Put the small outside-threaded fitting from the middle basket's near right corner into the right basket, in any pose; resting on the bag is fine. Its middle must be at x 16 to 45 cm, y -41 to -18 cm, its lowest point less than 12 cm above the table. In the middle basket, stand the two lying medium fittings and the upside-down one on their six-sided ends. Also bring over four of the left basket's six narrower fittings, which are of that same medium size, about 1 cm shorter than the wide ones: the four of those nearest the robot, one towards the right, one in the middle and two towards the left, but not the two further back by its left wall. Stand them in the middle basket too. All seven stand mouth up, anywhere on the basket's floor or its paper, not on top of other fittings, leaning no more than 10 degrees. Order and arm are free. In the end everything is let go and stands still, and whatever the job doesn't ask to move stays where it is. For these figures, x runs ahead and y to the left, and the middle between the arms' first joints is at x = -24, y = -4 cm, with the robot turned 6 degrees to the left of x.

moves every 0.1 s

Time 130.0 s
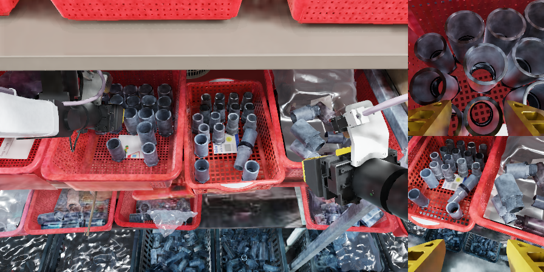C555 R551605310475564572594500533050 L440644366514571569598500480044

R492504492502487501500 L502512495496500499500
R491507495500490501500 L502512495496500499500
R493508495499494501500 L502512495496500499500
R495509496499496501500 L502512495496500499500
R496509496499497501500 L502512495496500499500
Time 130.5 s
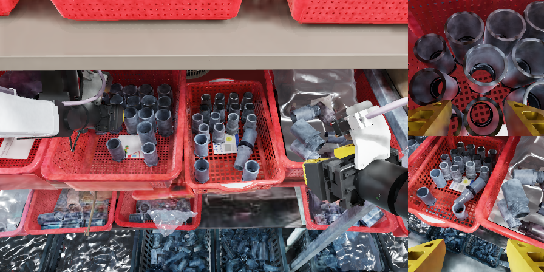C555 R550605310469563572592500540050 L440644366514571569598500480044

R496509496499497501500 L502512495496500500500
R497509496499497501500 L502512495496500500500
R498506497 L502512495496500500500
R499503499 L502512495497499500500
L501511495497499500500
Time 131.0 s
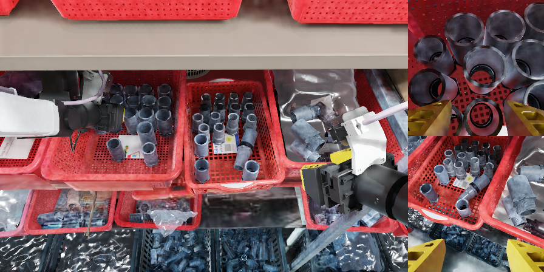C555 R549607309467563570591501542050 L440644367514571569598500480044

L501512494496499500500
L502512494496499500500
L501512494496499500500
L501512494496499500500
L500502488496499501500
L499491483495498502500
L498485479495498502500
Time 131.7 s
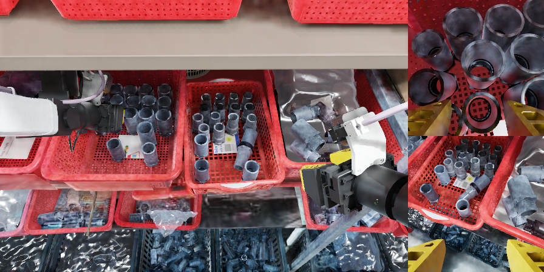C555 R549607309467563570591501542050 L440644364514574566598499480044

L497479478496497503500
L497481487499498504500
L497485494501498504500
L497484500504498503500
L497484500504499503500
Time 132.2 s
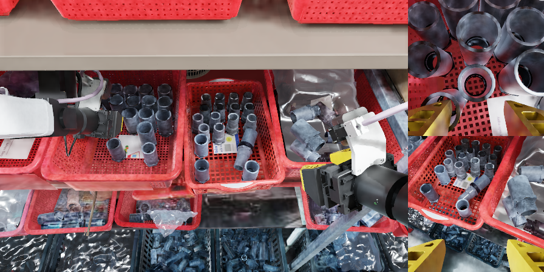C555 R549607309467563570591501542050 L440644359514578561598498481044

L498484500504499503500
L498484500503499503500
L498484500503499503500
L498484500504499503500
L498484501504499503500
L498484504504499502500
L498485507504499501500
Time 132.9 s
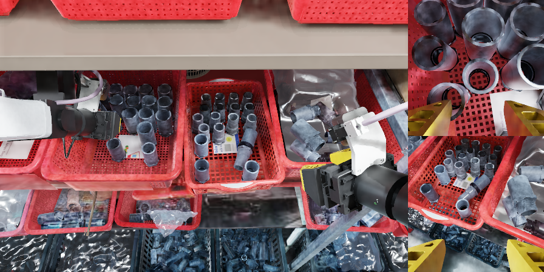C555 R549607309467563570591501542050 L439643358511578562598500483044

L499488506503500501500
L500492505
L501494504
L501495504
L501495504
L501496504
L501496504
L501497503
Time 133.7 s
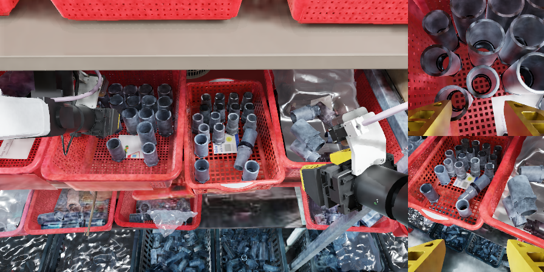C555 R549607309467563570591501542050 L439641359510577563599501483044

L501498501
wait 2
L501500502501501500500
L502500504502502500500
L504502506503503500500
L505503508504505499500
L506508509503505499500
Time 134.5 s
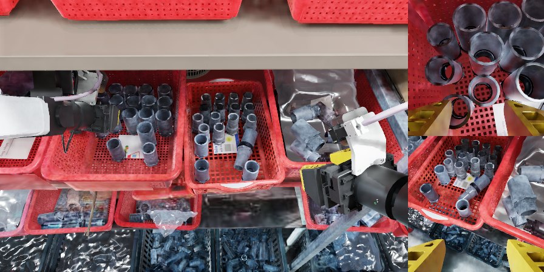C555 R549607309467563570591501542050 L439639361511574567598502482044

L508514508502506498500
L507522508501505498500
L507530506498505497500
L507533504497504497500
L506530504498504497500
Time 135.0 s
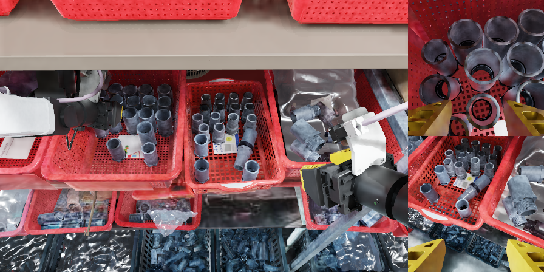C555 R549607309467563570591501542050 L440640366514570570598502479044

L506526503498503498500
L505525502498503498500
L505523500498503498500
L505522498497503498500
L504521497496502498500
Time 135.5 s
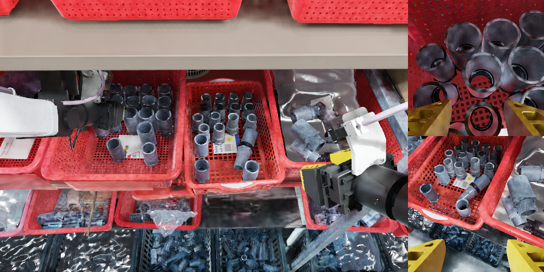C555 R549607309467563570591501542050 L441642367515569571598502478044

L504521497496502498500
L504521496496502498500
L503522495496502498500
L503519495496502499500
L502512496
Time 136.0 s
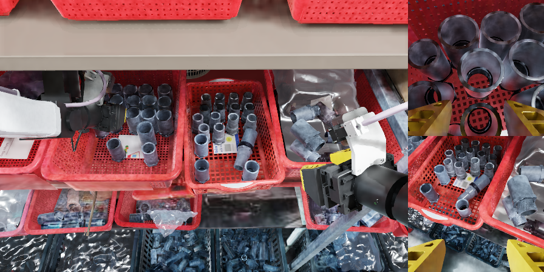C555 R549607309467563570591501542050 L441644368517569570597500477044

L501509496
L501509496
L501509496
L500508496
L500508495
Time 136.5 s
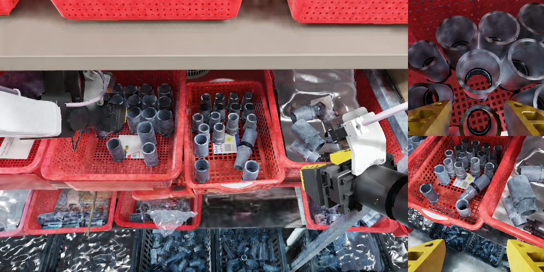C555 R549607309467563570591501542050 L441645368517569570597500476044

L500508495
L500508495
L500508495
L500507496
L500507496
L500507496
L500507496
L500507496
L500507496
L500507496
L500507496
L500507496
L499499493497499501500
L498491489497498502500
L497486486496497503500
L496482484495496504500
L495474489498496505500
L494463496502496505500
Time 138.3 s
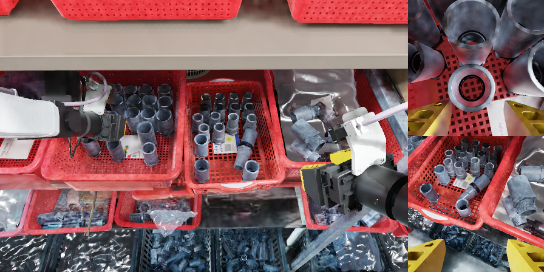C555 R549607309467563570591501542050 L441649359516580558597497477044

L495462503506497505500
L495464509508498504500
L496465512509498504500
L497464512509498504500
L497464512510498504500
L497464512510499503500
L497464512510499503500
L497464512510499503500
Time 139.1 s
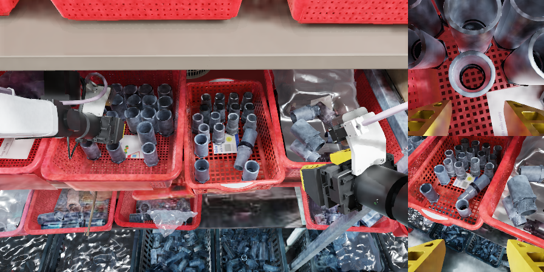C555 R549607309467563570591501542050 L441648357514581557598499478044

L497466512509499503500
L499471511508499502500
L499482507505500501500
L500492504
L500497502
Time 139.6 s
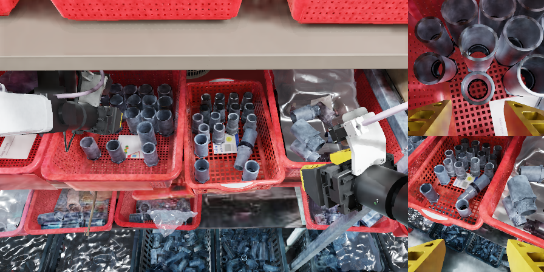C555 R549607309467563570591501542050 L440641360512577563598502479044

L500498502
L500498502
L500498502
L500498502
L500498502
L500498502
L500498502
L500498502
L500498502
L500500504
L500502505502500499500
L501506506502500499500
L502512506502500498500
L503518505500500497500
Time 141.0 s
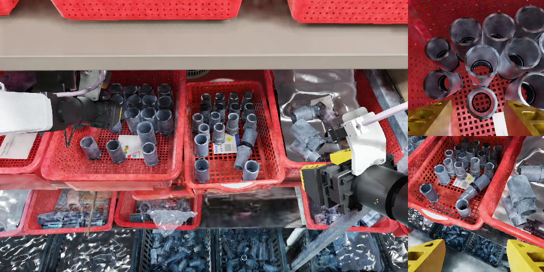C555 R549607309467563570591501542050 L440637364511572568598504479044

L504526504499500496500
L504531503497500496500
L505531503497501496500
L504528502497501496500
L504524502498500496500
